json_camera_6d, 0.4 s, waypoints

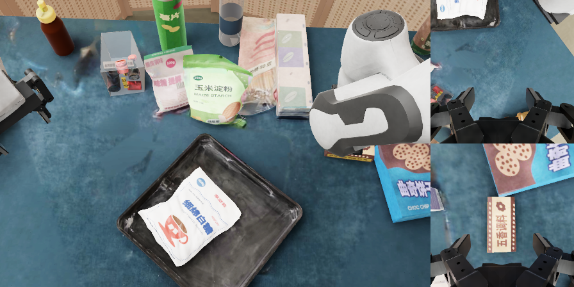R 294 -25 850, 20 43 88, -15 90 -41, 85. L -303 -19 630, -1 41 91, -71 64 -29, 70. Camera 853, 0 -41 -91
{"right": {"position": [0.294, -0.025, 0.850], "rotation": [0.968, 0.053, -0.245, -0.153, 0.899, -0.410], "gripper": 0.085}, "left": {"position": [-0.303, -0.019, 0.630], "rotation": [0.705, 0.648, -0.288, -0.709, 0.641, -0.293], "gripper": 0.070}}

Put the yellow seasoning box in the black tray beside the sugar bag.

{"right": {"position": [0.295, -0.026, 0.853], "rotation": [0.968, 0.055, -0.246, -0.155, 0.899, -0.410], "gripper": 0.085}, "left": {"position": [-0.305, -0.015, 0.633], "rotation": [0.701, 0.650, -0.294, -0.713, 0.634, -0.299], "gripper": 0.070}}
